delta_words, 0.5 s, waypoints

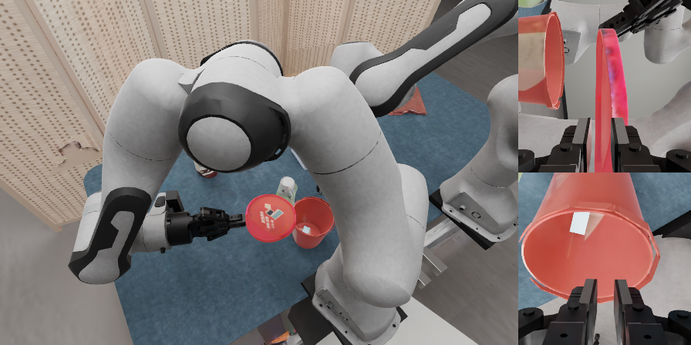R 164 603 405, -10 85 -52, 98 1 -18, 12. L -52 614 317, 99 2 15, 2 -100 1, 12. Camera 793, 0 80 60, 100 0 0

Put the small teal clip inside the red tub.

R right 80 up 38 away 100 tipaway 0 open 1 L right 81 down 21 away 23 tipaway 1 tipright 3 close 12
